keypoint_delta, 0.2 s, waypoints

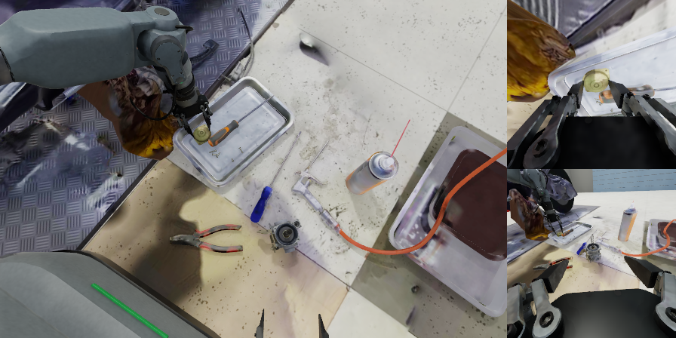R 75 572 -99, 7 42 90, 100 0 -8, 101. L -142 728 334, 11 97 -23, 91 0 42, 46. Camera 750, 1 96 29, 100 -1 0

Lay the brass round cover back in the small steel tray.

R500500500500500500500500500 L499480501460500480542501518
